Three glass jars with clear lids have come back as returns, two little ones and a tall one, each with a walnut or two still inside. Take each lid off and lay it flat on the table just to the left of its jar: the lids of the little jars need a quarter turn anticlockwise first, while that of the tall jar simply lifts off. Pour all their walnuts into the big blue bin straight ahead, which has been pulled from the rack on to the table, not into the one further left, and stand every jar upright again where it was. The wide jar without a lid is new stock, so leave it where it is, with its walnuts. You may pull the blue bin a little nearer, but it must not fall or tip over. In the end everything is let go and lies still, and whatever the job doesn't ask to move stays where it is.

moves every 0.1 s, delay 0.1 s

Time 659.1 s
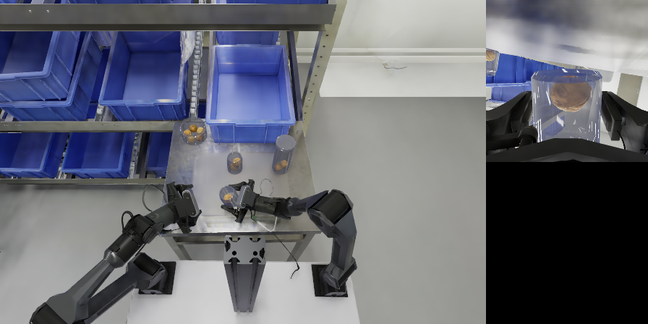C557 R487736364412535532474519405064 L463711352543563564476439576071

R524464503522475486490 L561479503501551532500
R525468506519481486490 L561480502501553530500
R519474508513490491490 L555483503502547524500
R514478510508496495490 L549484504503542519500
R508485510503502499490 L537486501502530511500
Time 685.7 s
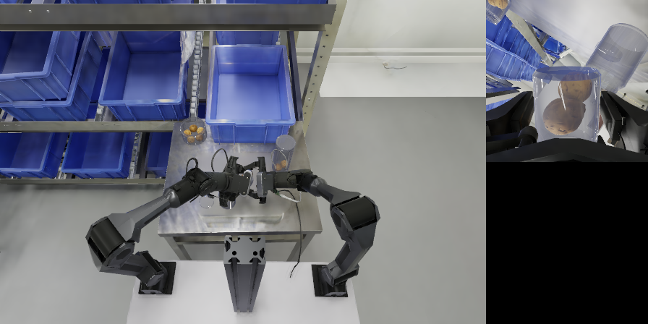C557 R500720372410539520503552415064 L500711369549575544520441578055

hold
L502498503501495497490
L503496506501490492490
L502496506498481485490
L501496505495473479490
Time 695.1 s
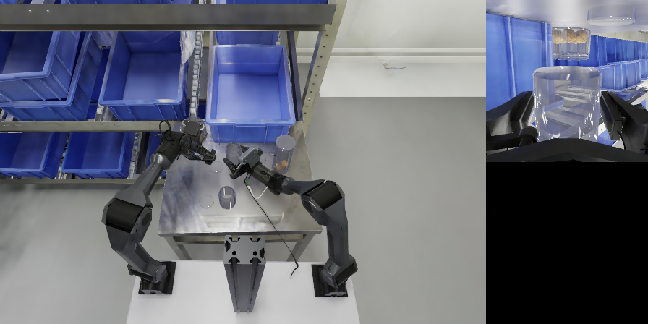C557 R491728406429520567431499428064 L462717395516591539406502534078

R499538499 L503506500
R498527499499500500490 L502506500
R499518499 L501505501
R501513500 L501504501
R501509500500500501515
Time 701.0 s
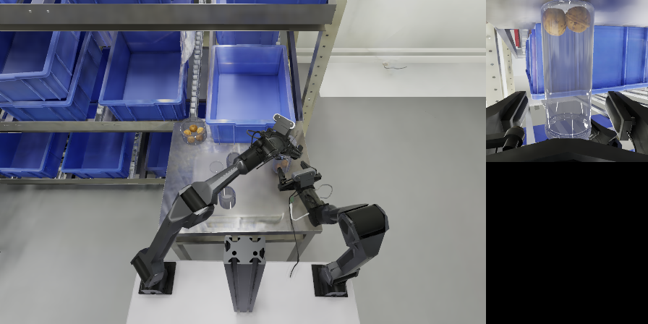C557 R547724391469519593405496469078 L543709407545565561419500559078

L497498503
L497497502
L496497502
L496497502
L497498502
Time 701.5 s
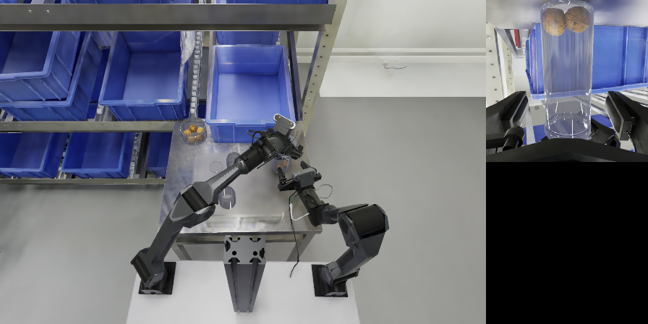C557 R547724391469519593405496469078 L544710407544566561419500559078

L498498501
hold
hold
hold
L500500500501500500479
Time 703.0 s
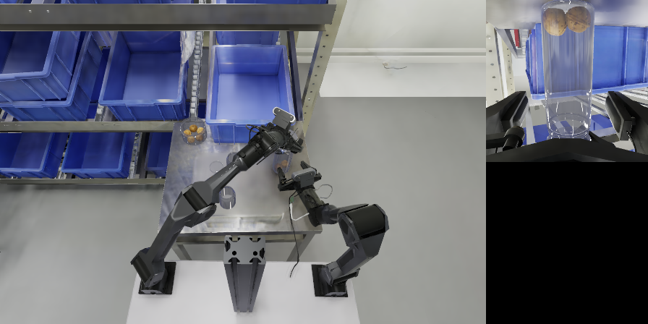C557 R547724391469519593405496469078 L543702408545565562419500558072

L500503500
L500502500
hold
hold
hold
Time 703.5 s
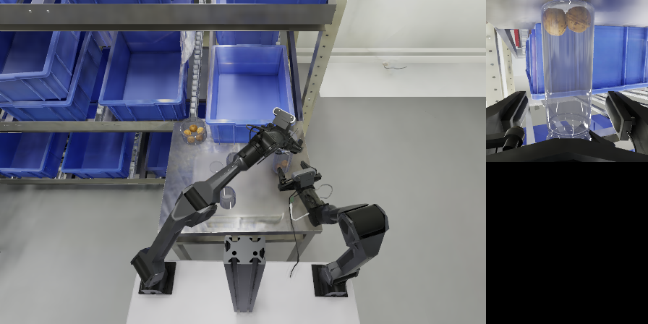C557 R547724391469519593405496469078 L543703408544565561419501558072

hold
hold
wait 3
R499499506 L490502502498498502490
R497498513501500500500 L480504503495496503490
R493501528 L454505508492492505490
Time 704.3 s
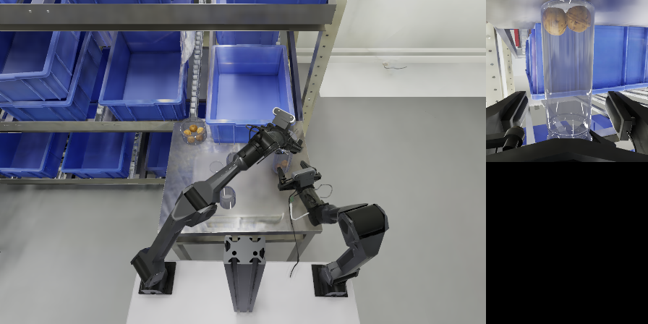C557 R546723392469519593405496469078 L542703408543567561418501558072

R490504539 L432504511489488506490
R490506540 L418510513487485507490
R491506535 L413517514486484508490
R494504526 L422525510487486508490
R496502520 L431530506487488508490
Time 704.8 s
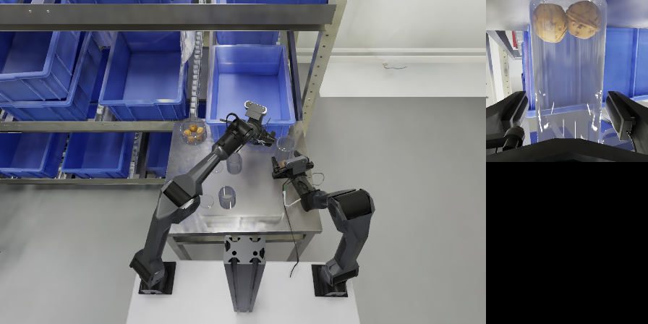C557 R542727406468519593405497468078 L513705413527578557409500542072

R498499514 L451525502490492506490
R499497510 L467519498493495505490
R500494506502500500478 L484513496495498503490
R501493503502500500478 L493509495496499502490
R502493501502501500486 L497508495497499502490
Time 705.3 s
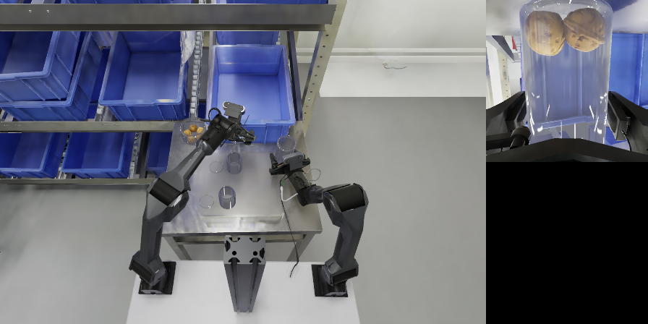C557 R540729411468520593405497468072 L496710415517584552406499533072

R502492501502501500485 L498508495497499502490
R502493500502501500485 L498508495497499502490
R502493500498501499490 L497508495497499502490
R503494499495501498490 L498507496497500502490
R501476499497500496490 L499505497
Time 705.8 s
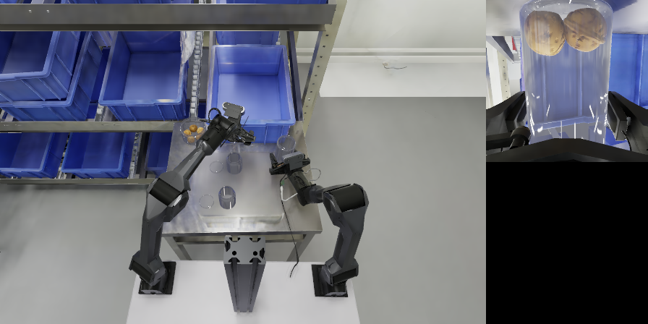C557 R540729411468522592405497468072 L496711415516584551405498532072

R498457500500499495490 L500503499
R492426502510496490490
R486403503518494485490
R482392508525493477490
R480389513529493472490
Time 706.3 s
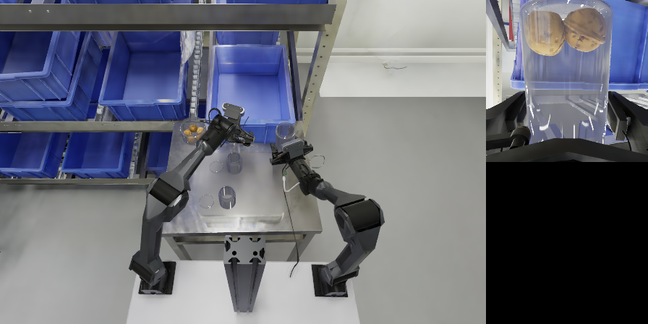C557 R538707413468519593407511465072 L495712414515585550405498532072

R482399529532495464490
R486408543533498459490
R491432560532503455490
R497456573530507452490
R501478578528510449490 L509498502505498499490
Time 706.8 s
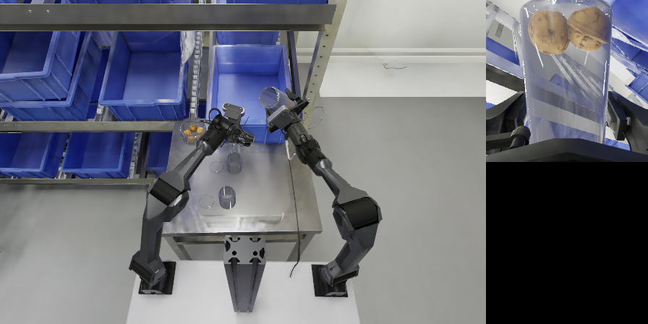C557 R530672430465495593431569477072 L495712414515585550405498533072

R503487577528511446490 L518496504509496499490
R504491563529512444490 L541502500515491498490
R505490549530512443490 L559510495519486497490
R507483530529512442490 L564533486519481495490
R509475517528512441490 L559552480518477493490
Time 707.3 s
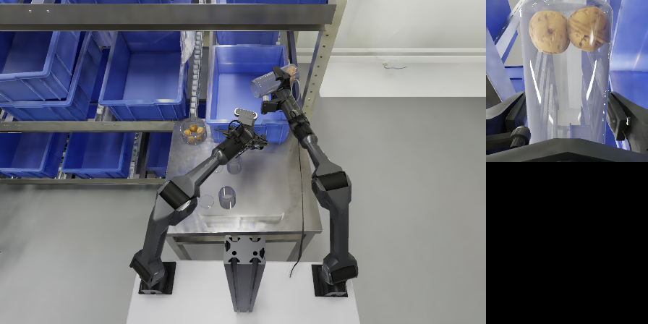C557 R530679462467489594502599512072 L509714413509577564403494522072

R511467505525512448490 L534567486513478492490
R512461499524511454490 L511573494509479492490
R511461495519508468490 L495559501506485496490
R510464494514507478490 L486543506504490499490
R508468493509504490490 L486523506503494502490
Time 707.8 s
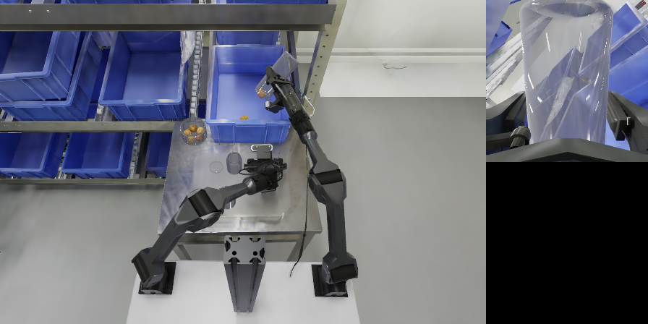C557 R533679468467486593564569533072 L523743406498568573400502496072

R508470493506503496490 L486512506503496503490
R507471492504502500490 L486503506503496504490
R508471492504502501490 L485499506503497504490
R508470492504502502490 L486497505503497505490
R508470492504502502490 L486496505503497505490
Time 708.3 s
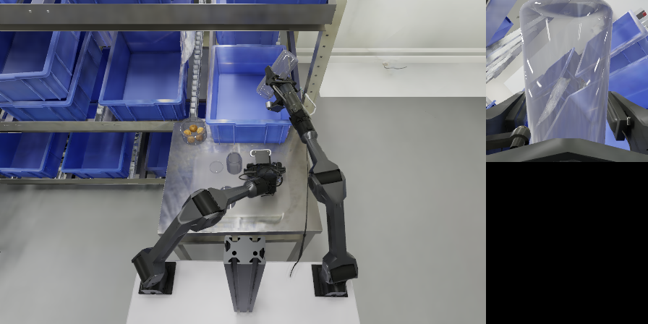C557 R533678468467485593569563535072 L523749406499568573400504495072

R507472492503502502490 L486495505503497505490
R506476493503501502490 L485495506503497505490
R503484495 L487495504503497504490
R501494498 L489496503502497503490
L492496502
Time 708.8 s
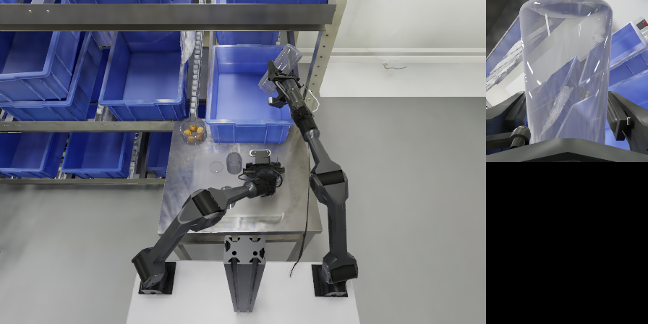C557 R535670467469482593569563536072 L522749407496567574400501494072

R499504501 L496496501
R499504501 L498497500
R499504501 L500497500
R499503501
R499503501
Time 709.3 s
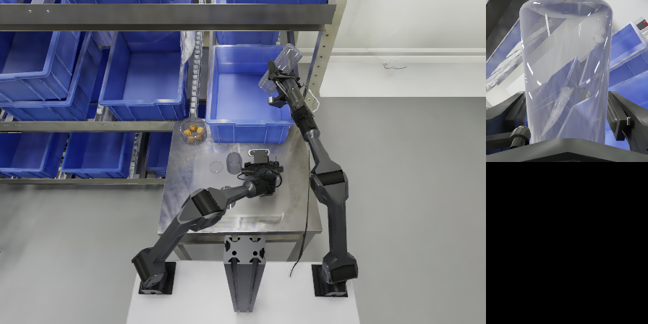C557 R535670466469481593569563536072 L520749407494566575400500492072

R499503501
R499503500
R499503500
R499503500
R499503500 L501504500
R499502500 L502507501
L502509501500500499506
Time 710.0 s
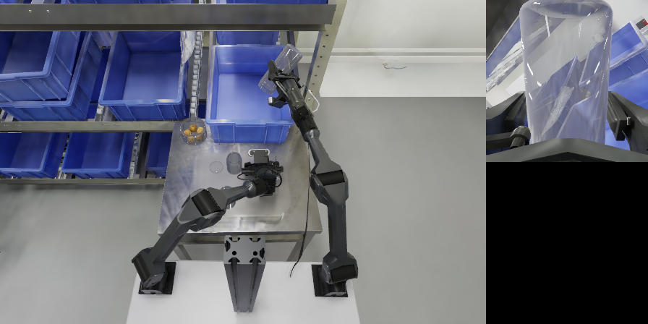C557 R535671467469482593569563535072 L520749407494566575400500492072

L501512500
L502512500499501500514
L502511499499501500507
L503510499499502500505
L503509499
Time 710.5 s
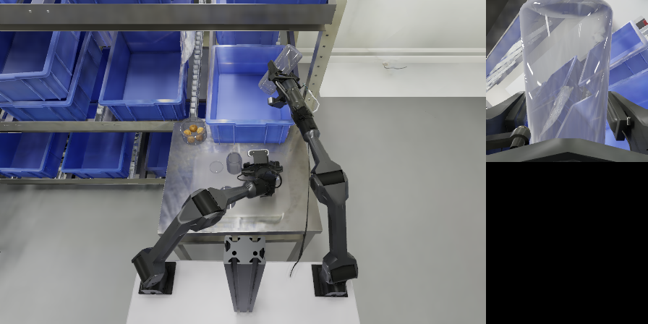C557 R535671467469482593569563535072 L520749407494565576400501491078

L503509499
L502508499
L500502499499500501500
L497495499498499501500
R498500499498498507490 L496479498499498502500
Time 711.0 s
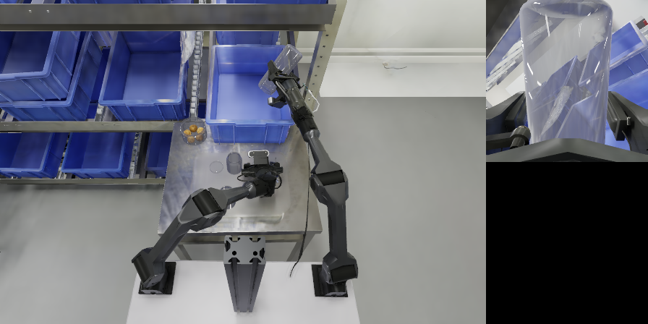C557 R535671467469482593569563536072 L520750407495566575400501492078

R497501498496495514490 L495464497499498502500
R495505496490492529490 L499440495502501501500
R494507494485489542490 L505422492505504499500
R493508489480487552490 L489420498505504499500
R492505484478487557490 L472426503504504499500
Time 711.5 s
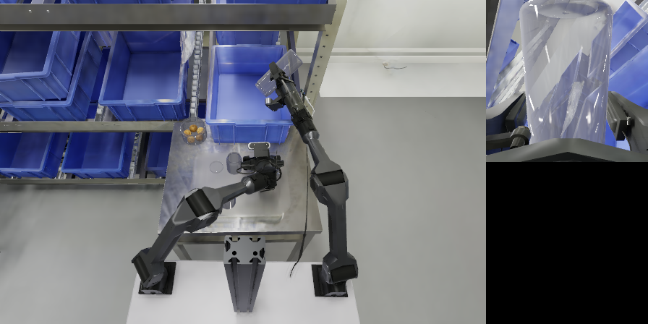C557 R534676466468484594543585529072 L519734407494565576400499493078

R492504473477488559490 L448445510501500500500
R492504465476488559490 L429463516499497502500
R493502448475489557490 L428479517498495502500
R494501435474490556490 L438486514499496501500
R498501424475491553490 L459490509
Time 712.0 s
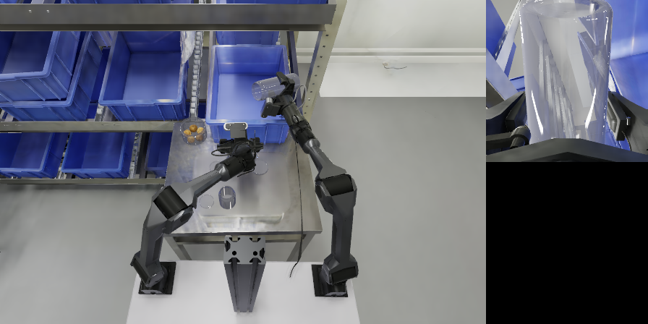C557 R530680451468494595467594494072 L494714411489564576401497488078

R500502419477492552490 L476492505500500499500
R506516424478495550490 L493496503
R509531432478497548490 L502499502500503499500
R512552450478499543490 L506502501500503499500
R514566465478500539490 L507502501500503499500
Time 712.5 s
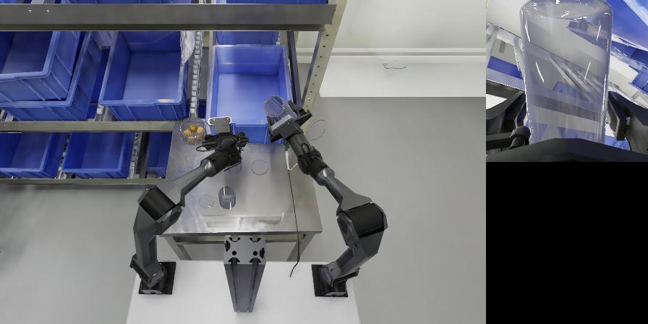C557 R534681418465501594417546469072 L484710413486564575401496484078

R513576481480502532490 L508502501500503498500
R512581491482502527490 L508502502500503498500
R510580499486503518490 L507501502500503499500
R507582503488502511490 L504501501
R502572504490501504490 L503501501
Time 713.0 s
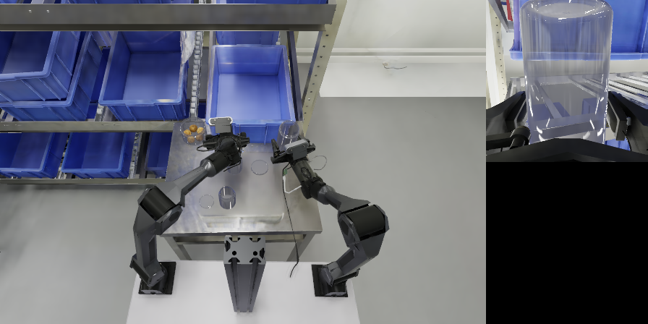C557 R540706409468510594406502467072 L485711413488564576401497487078

R501561504492500501490 L502501501
R500547503494500500490
R500540502494500499490
R499531501495499499490
R499524501496499499490
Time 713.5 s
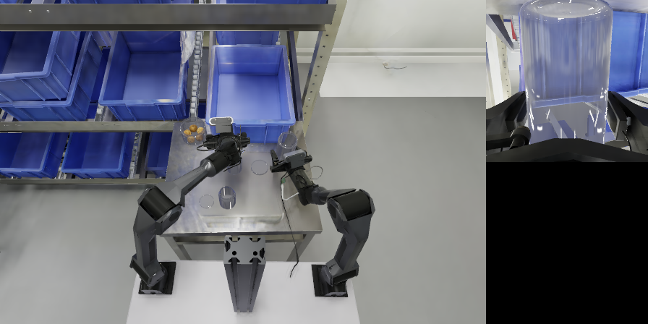C557 R540721409469516594405498469072 L486711413489564576401497488078

R499519501497499500490
R499518501497499500490
R499518501497499499490
R499519501497499499490
R499515500497499499490
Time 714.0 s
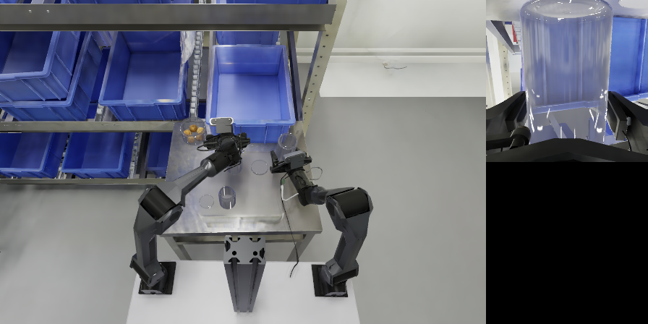C557 R541724410469517594405497469072 L486711413489564576401497488078

R498508499
R498503499
R498501499
hold
hold
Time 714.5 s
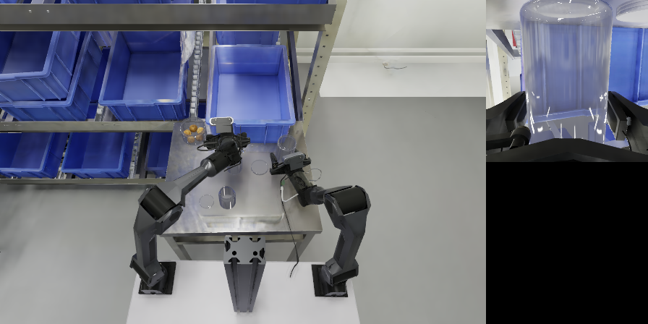C557 R540727410469519593405497469072 L486711413489564576401497488078

hold
R498502501501500500490
R496504502
R496507502
R497509502500500500490
R498505502500500501514
R499504501499500500508
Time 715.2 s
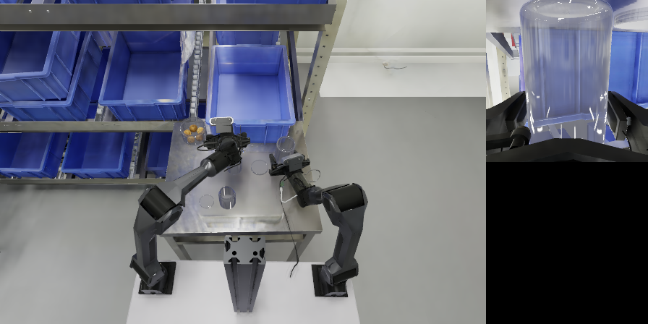C557 R540729410468518593405497468072 L486711413489564576401497488078

R499504501499500500506
hold
hold
hold
R501499495
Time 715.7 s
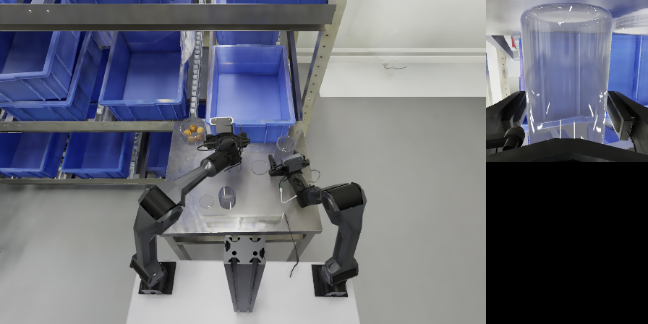C557 R540730410468519593405497468078 L486711413489564576401497488078

R503499489
R508499474
R512495461500500500500
R514486450502498499500
R515480445503497498500
R513477457505497499500
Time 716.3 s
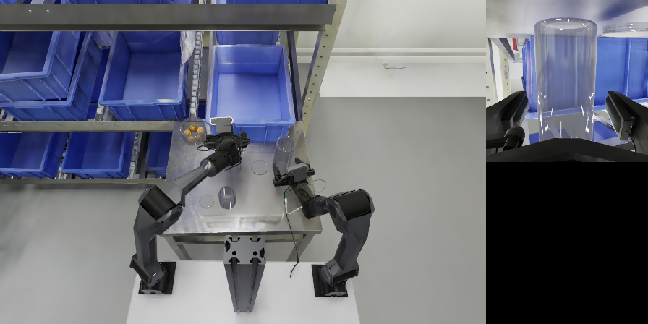C557 R544729397468520592406498467078 L486711413489564576401497488078

R512478470506498499500
R508486485505499499500
R504494493
R502500498
R502503499
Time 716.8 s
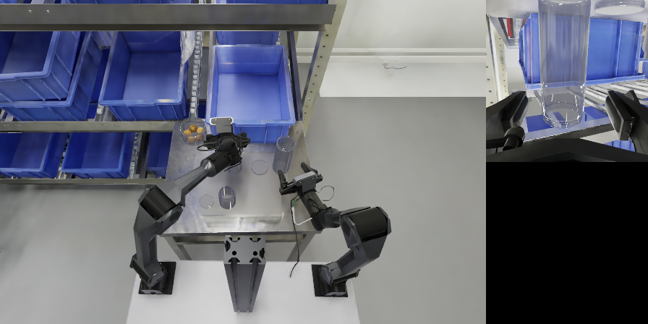C557 R547721387465514593406500465078 L486711413489564576401497488078

R502503499
R502503499
R502503499
R501503499
R501502500
hold
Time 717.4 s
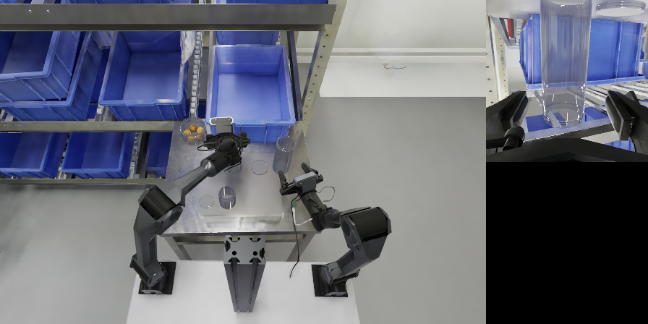C557 R547722387465514593406501465078 L486711413489564576401497488078

hold
hold
hold
hold
hold
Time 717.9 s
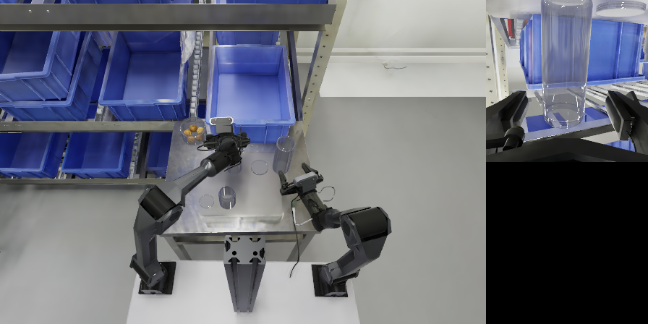C557 R547722387465514593406501465078 L486711413489564576401497488078

hold
hold
hold
hold
hold
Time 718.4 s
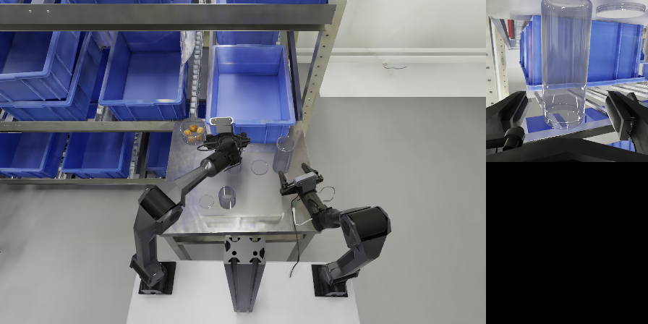C557 R547722387465515593406501465078 L486711413489564576401497488078

hold
hold
hold
hold
hold
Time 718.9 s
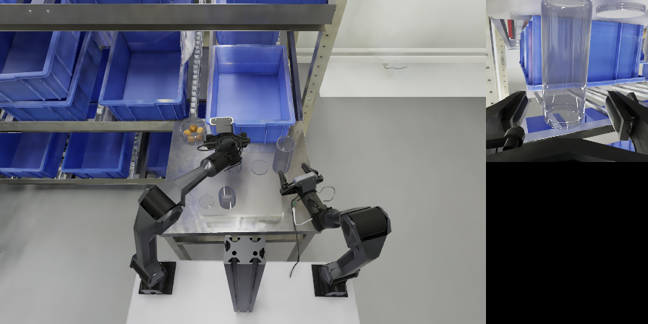C557 R547722387465515593406501465078 L486711413489564576401497488078

done
